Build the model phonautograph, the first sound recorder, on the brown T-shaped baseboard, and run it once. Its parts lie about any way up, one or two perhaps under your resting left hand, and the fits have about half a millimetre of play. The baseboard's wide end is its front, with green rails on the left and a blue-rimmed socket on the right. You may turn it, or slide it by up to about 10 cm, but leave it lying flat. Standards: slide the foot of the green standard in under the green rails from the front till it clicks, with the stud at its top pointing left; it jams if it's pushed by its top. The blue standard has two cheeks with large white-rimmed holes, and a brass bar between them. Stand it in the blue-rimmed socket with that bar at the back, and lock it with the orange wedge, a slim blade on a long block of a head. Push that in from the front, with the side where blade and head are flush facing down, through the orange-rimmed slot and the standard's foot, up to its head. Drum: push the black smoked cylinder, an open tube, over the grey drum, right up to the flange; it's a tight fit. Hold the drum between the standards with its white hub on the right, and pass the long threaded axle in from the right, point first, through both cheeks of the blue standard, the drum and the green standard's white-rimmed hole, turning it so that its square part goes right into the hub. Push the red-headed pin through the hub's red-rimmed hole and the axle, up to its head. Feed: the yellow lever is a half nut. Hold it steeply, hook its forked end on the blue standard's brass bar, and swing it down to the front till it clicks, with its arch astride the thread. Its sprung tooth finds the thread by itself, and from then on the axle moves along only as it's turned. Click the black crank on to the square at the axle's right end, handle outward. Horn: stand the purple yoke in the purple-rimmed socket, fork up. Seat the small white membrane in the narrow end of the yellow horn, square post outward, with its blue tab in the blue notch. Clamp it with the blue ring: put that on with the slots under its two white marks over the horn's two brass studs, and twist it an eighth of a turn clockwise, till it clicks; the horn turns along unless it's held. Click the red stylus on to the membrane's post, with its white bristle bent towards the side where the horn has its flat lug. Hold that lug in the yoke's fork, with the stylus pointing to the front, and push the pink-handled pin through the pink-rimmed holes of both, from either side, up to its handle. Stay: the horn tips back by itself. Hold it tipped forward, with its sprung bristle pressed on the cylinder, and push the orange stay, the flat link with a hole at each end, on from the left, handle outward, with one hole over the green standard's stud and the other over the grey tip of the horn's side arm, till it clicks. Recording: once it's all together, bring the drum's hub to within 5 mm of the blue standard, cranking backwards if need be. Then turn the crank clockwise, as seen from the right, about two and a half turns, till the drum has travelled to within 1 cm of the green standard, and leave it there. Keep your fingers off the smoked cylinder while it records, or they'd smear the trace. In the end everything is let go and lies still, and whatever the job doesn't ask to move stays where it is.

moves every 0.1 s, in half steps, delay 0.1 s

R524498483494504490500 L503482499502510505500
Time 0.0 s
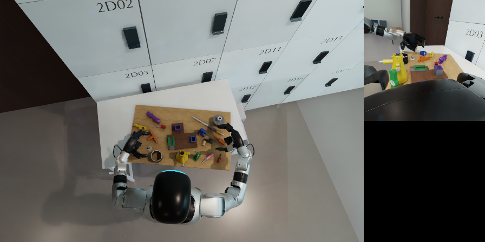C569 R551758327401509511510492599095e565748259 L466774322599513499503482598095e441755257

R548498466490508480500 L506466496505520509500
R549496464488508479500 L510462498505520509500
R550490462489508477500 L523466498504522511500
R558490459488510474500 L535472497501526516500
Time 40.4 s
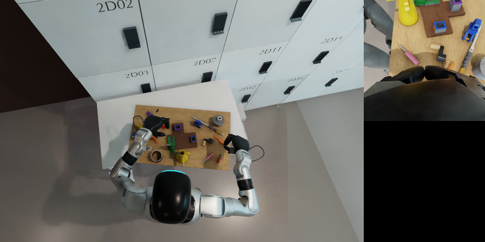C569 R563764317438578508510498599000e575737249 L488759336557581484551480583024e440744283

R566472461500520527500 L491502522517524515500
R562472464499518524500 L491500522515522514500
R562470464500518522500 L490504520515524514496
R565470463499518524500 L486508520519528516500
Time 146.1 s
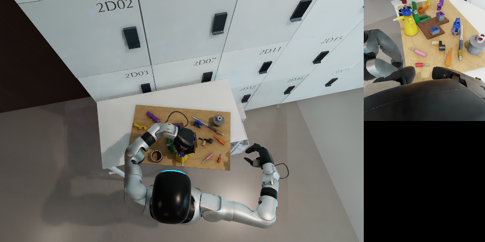C569 R584756305421557522531506595023e580712242 L509758310484586452594500467015e458729301

R498502499499500502505
R498500499499500502505
R499498502502500501505
R499504497497500501505
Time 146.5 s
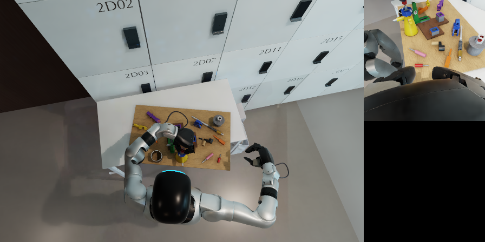C569 R584756305421557522530506595023e580712242 L509758310484586452595499467015e458729301

R500502500500500500505
R500502500500500500505
R501500498500500500505
R501500498500500500505
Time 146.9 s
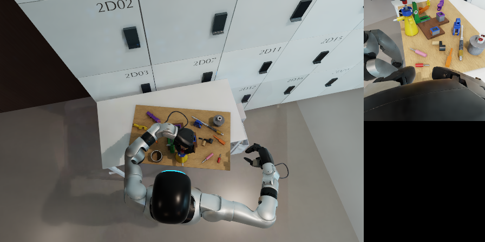C569 R584756305421557521530507595023e580712242 L509758310485586452595499468015e458729301

R500500500500500500505
R499496502502500501505
R499498502500500500505
R500500500500500500505
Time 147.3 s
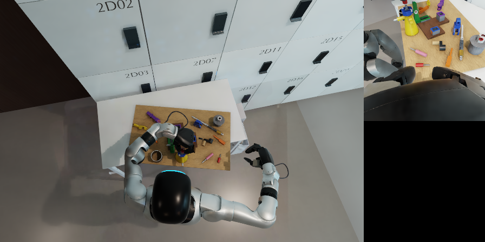C569 R584756305421557521530507595023e580712242 L509758310485586452595499468015e458729301

R500500500500500500505
R500500500500500500505
R500500500500500500505
R500500500500500500505 L497500501
R500500500500500500505 L496502500503498499490
R500500500500500500505 L494502499504496497490
R500500500500500500505 L494502499504494497490
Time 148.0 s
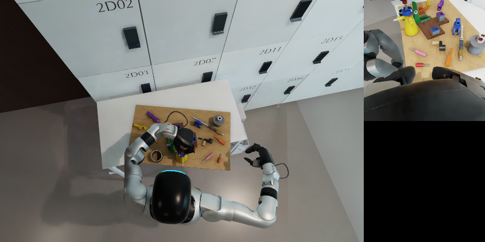C569 R584756305421557521530507595023e580712242 L508758310485587452595499468015e458729301

R500500500500500500505 L497502501
R500500500500500500505 L500504500
R500500500500500500505
R500500500500500500505
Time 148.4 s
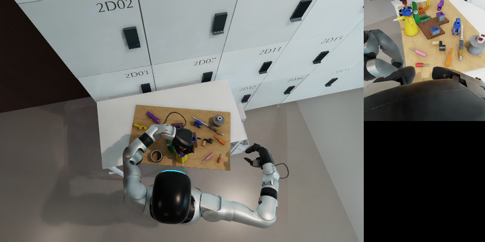C569 R584756305421557521530507595023e580712242 L508759310487587453595498470015e456730300

R500500500500500500505
R500500500500500500505
R500500500500500500505 L500502500
R500500500500500500505 L500504500
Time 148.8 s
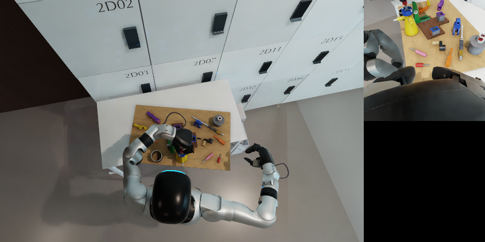C569 R584756305421557521530507595023e580712242 L508759310487587453595498470015e456730300

R500500500500500500505 L500506500
R500500500500500500505 L500508500
R500500500500500500505 L499510502
R500500500500500500505 L499510502
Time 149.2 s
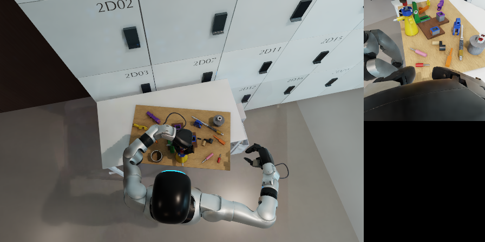C569 R584756305421557521530507595023e580712242 L508760310487587453595498470015e456731300

R500500500500500500505 L499512502
R500500500500500500505 L498514499
R500500500500500500505 L498516499
R500500500500500500505 L496520498
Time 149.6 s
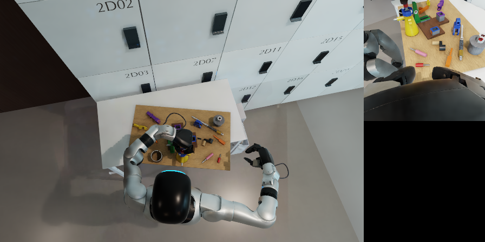C569 R584756305421557521530507595023e580712242 L508761310489588453595496471015e456731300

R500500500500500500505 L500500500500500500490
R500500500500500500505 L500500500
R500500500500500500505
R500500500500500500505
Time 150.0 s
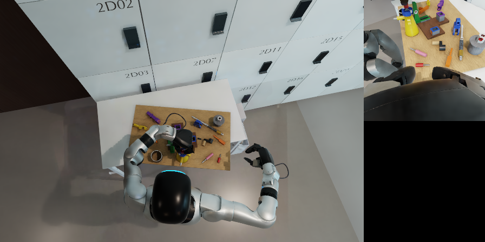C569 R584756305421557521530507595023e580712242 L508762311489588454595497470015e457732300

R500500500500500500505
R500500500500500500505
R500500500500500500505
R500500500500500500505
R500500500500500500505 L500504500
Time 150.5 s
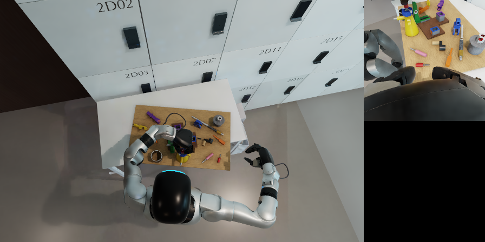C569 R584756305421557521530507595023e580712242 L509762311489588453596496471015e457732300

R500500500500500500505 L500508500
R500500500500500500505 L500512500
R500500500500500500505 L498516499
R500500500500500500505 L498514499
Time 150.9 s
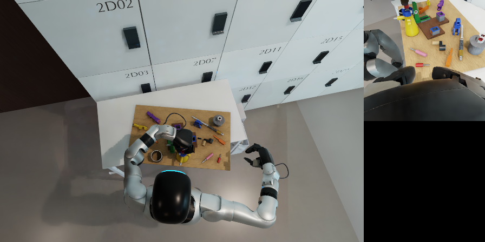C569 R584756305421557521530507595023e580712242 L509762311489588453595496471015e457732300

R500500500500500500505 L498510499
R500500500500500500505 L498508499
R500500500500500500505 L498506499
R500500500500500500505 L499506497
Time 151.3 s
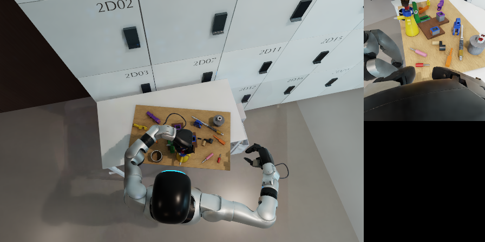C569 R584756305421557521530507595023e580712242 L509763311490588453595496471015e457732300

R500500500500500500505 L499506497
R500500500500500500505 L499504497
R500500500500500500505 L498504499
R500500500500500500505 L498504499
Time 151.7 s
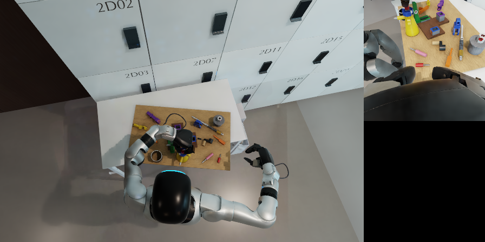C569 R584756305421557521530507595023e580712242 L509763311489588454595496471015e457732300

R500500500500500500505
R500500500500500500505
R500500500500500500505
R500500500500500500505
R500500500500500500505
R500500500500500500505 L498504499
R500500500500500500505 L496506498
R500500500500500500505 L496508498
R500500500500500500505 L498510499
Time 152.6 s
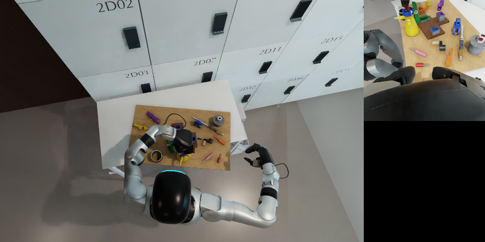C569 R584756305421557521530507595023e580712242 L509763311490588453595495471015e457732300

R500500500500500500505 L498510499
R500500500500500500505 L498512499
R500500500500500500505 L498510499
R500500500500500500505 L498508499
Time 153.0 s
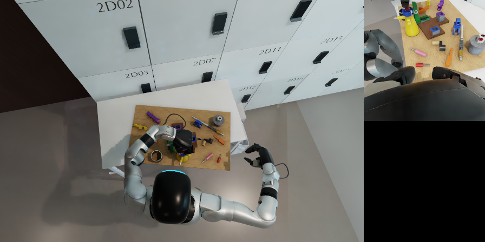C569 R584756305421557521530507595024e580712242 L509764311490588454595495470015e457732300

R500500500500500500505 L497506501
R500500500500500500505 L497506501
R500500500500500500505 L498504499
R500500500500500500505 L498504499
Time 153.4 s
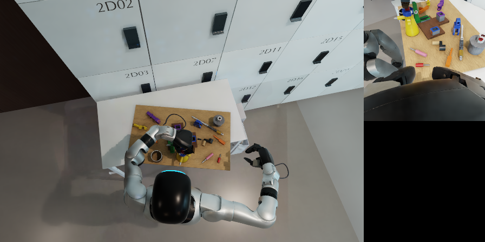C569 R584756305421557521530507595024e580712242 L509764311490588453595495470015e458732299

R500500500500500500505 L498504499
R500500500500500500505 L497504501
R500500500500500500505 L497504501
R500500500500500500505 L497504501
R500500500500500500505 L500500500500500500490
R500500500500500500505 L502496501499500497490
R500500500500500500505 L502496501499500497519
R500500500500500500505 L502496501499500497519
R500500500500500500505 L502496501501500498516
R500500500500500500505 L504494502501500498511
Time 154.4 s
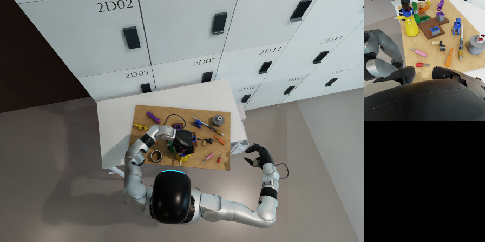C569 R584756305421557521530507595024e580712242 L508765311490588453595495470020e458733299

R500500500500500500505 L504494502501500498508
R500500500500500500505 L504492502501500498507
R500500500500500500505 L504492502501500498506
R500500500500500500505 L504492502501500498506
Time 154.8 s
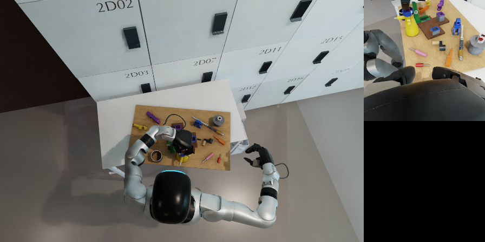C569 R584756305421557521530507595024e580712242 L508765311490588453595495470024e458733299

R500500500500500500505 L504494502501500498506
R500500500500500500505 L502496501501500498505
R500500500500500500505 L502498501501500498505
R500500500500500500505 L500498500501498498505
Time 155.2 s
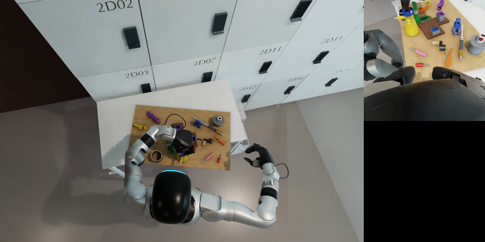C569 R584756305421557521530507595024e580712242 L509764311490588453595495470025e458732299

R500500500500500500505 L499498502501498498505
R500500500500500500505 L500500500500500500505
R500500500500500500505 L500502500498500499505
R500500500500500500505 L498504499497500501505
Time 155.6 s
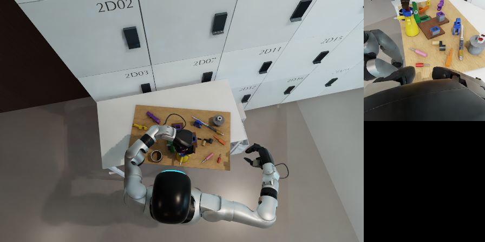C569 R584756305421557521530507595024e580712242 L509764311491588454595494470025e457732299

R500500500500500500505 L498502499500500500505
R500500500500500500505 L500500500500500500505
R500500500500500500505 L500500500500500500505
R500500500500500500505 L500502500500500500505
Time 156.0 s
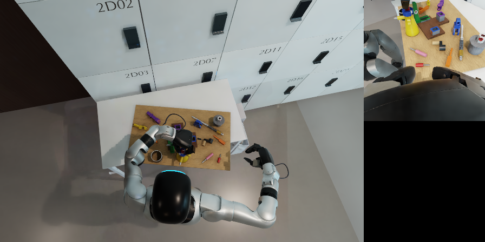C569 R584756305421557521530507595024e580712242 L509764311491588453595494470025e458732299

R500500500500500500505 L500502500500500500505
R500500500500500500505 L502482510500500500505
R500500500500500500505 L504464520500500500505
R500500500500500500505 L507448526500500500505
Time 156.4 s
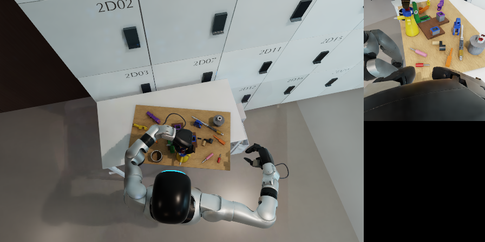C569 R584756305421557521530507595024e580712242 L509762312491588454595494470025e458731300

R500500500500500500505 L507448528500500500505
R500500500500500500505 L507448526502500501505
R500500500500500500505 L507446526504500500505
R500500500500500500505 L515430514513508502505
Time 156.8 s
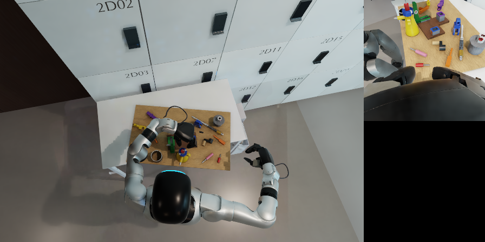C569 R584756305421557521530507595024e580712242 L511753317491589455595495470025e462725303

R500500500500500500505 L523414507521514502505
R500500500500500500505 L523434489530520503500
R500500500500500500505 L519464476534520503500
R500500500500500500505 L507498472538514503500
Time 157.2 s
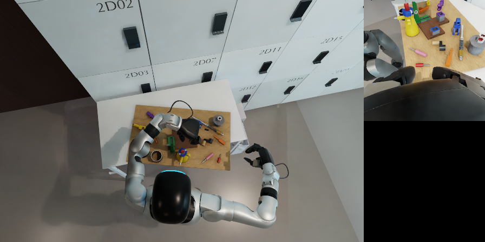C569 R584756305421557521530507595024e580712242 L514741317486594468592500461025e464718304

R500500500500500500505 L502512477544504501500
R500500500500500500505 L498522481546496498500
R500500500500500500505 L496524485546490493500
R500500500500500500505 L494524486546484489500
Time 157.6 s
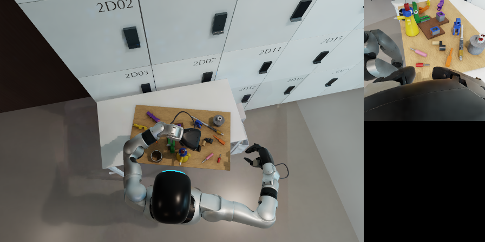C569 R584756305421557521530507595024e580712242 L514745312484598491591511459025e457721303

R500500500500500500505 L493522488546480487500
R500500500500500500505 L492522485545478484500
R500500500500500500505 L493524483545478482500e470566461
R500500500500500500505 L493528479542478478500e473572451
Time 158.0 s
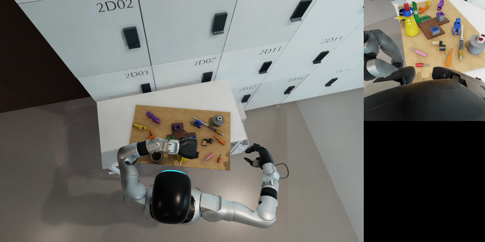C569 R584756305421557521530507595024e580712242 L512751308490599513595514472025e450730298

R500500500500500500505 L494528475541480475500
R500500500500500500505 L495532473539488475500
R500500500500500500505 L496536471536496477500
R500500500500500500505 L498524481526498484500
